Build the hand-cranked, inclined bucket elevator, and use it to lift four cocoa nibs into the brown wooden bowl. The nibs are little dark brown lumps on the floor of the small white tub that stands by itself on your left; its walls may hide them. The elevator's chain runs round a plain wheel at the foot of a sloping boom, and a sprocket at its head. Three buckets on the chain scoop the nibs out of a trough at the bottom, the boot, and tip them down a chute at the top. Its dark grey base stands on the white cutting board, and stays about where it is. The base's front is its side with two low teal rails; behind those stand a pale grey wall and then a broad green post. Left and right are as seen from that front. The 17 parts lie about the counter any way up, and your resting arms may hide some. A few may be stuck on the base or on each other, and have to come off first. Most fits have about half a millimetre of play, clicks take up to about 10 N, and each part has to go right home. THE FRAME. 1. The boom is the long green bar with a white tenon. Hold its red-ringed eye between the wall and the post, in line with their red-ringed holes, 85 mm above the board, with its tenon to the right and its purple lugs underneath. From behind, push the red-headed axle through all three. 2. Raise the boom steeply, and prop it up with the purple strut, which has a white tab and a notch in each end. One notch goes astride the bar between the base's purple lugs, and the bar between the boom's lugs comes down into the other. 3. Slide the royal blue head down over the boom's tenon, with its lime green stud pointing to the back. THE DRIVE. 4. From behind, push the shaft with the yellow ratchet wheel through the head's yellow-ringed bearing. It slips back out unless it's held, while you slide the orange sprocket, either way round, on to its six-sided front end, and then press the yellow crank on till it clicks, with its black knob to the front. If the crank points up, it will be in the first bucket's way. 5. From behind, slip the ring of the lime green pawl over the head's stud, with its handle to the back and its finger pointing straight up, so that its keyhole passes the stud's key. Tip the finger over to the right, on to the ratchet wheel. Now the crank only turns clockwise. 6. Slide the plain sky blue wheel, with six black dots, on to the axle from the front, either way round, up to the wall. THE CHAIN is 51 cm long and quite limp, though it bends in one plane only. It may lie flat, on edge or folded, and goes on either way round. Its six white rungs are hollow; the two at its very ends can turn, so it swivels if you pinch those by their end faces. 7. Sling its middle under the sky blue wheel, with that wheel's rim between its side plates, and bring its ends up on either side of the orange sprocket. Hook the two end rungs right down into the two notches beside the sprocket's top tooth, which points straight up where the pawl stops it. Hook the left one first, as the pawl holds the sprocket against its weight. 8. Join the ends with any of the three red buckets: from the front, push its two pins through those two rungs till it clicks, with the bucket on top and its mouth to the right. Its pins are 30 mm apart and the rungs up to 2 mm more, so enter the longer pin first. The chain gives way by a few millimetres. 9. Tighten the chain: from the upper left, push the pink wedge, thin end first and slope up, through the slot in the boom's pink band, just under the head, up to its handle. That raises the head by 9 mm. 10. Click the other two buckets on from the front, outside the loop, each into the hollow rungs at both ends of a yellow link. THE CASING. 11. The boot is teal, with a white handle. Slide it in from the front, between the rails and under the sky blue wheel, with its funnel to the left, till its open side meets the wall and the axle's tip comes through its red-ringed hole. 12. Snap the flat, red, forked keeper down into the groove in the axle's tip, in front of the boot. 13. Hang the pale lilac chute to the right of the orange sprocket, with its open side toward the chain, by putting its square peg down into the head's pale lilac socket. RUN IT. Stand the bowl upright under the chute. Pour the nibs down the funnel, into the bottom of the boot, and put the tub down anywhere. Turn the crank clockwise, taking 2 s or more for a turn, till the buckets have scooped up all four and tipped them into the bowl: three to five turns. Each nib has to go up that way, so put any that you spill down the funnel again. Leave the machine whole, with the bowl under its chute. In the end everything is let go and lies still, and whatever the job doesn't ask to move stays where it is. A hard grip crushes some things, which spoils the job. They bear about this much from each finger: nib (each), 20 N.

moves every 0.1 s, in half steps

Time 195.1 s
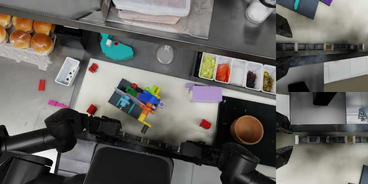C576 R553767248467594508524500597029e620652195 L481765266548587488475500403043e378684240

hold
R498500500500500500514 L506508499
R498500500500500500514 L510516498
R498500500500500500512 L511520495
